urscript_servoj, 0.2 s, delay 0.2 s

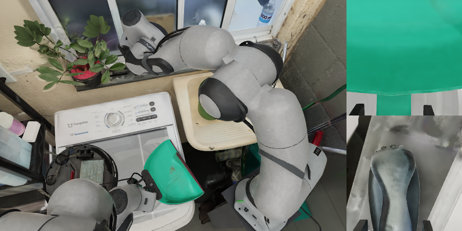R joints 13 36 -6 -90 -15 134 -71, 740 -266 155, 20 -21 -96, 98 0 21, 52. L joints -51 21 8 -165 17 199 29, 256 52 -20, 13 -19 -97, -99 -2 -13, 56. Camera 64 15 987, 39 -24 -89, -52 -85 0
servoj([0.2347, 0.6241, -0.1023, -1.5689, -0.2537, 2.3405, -1.2405]) # right
rq_move(105) # right
servoj([-0.8836, 0.3702, 0.1432, -2.8729, 0.2930, 3.4781, 0.5097]) # left
rq_move(93) # left

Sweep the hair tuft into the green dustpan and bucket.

servoj([0.2330, 0.6359, -0.1011, -1.5517, -0.2586, 2.3360, -1.2387]) # right
rq_move(254) # right
servoj([-0.8834, 0.3604, 0.1440, -2.8792, 0.2938, 3.4746, 0.5103]) # left
rq_move(254) # left
